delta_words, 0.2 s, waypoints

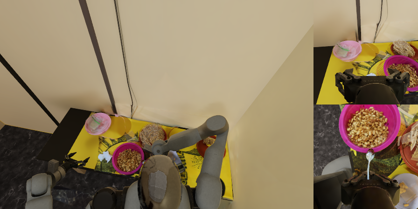R -21 1166 383, -19 98 0, 41 8 91, 8. L -459 1015 396, 27 60 75, 95 -3 -32, 102. Camera 1304, 2 77 63, 100 -2 0

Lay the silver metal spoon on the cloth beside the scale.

R right 65 up 2 away 8 tipaway 4 ccw 13 tipright 8 close 8
